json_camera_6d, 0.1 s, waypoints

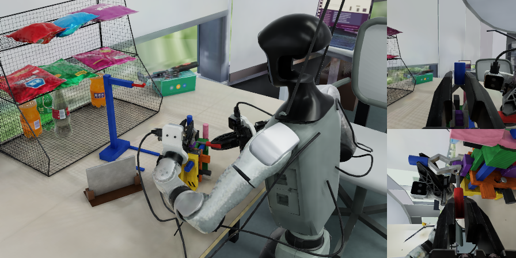R 59 42 1121, -96 24 -15, 9 76 65, 13. L -12 -15 1106, 31 -77 55, 94 17 -30, 14. Camera 710, 0 -87 -49
{"right": {"position": [0.059, 0.042, 1.121], "rotation": [-0.270, -0.606, 0.748, 0.093, 0.757, 0.647], "gripper": 0.013}, "left": {"position": [-0.012, -0.015, 1.106], "rotation": [-0.142, -0.611, -0.778, 0.939, 0.166, -0.302], "gripper": 0.014}}

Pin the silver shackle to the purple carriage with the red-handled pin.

{"right": {"position": [0.053, 0.039, 1.121], "rotation": [-0.263, -0.609, 0.748, 0.086, 0.758, 0.647], "gripper": 0.000}, "left": {"position": [-0.012, -0.015, 1.106], "rotation": [-0.137, -0.611, -0.779, 0.939, 0.170, -0.299], "gripper": 0.000}}
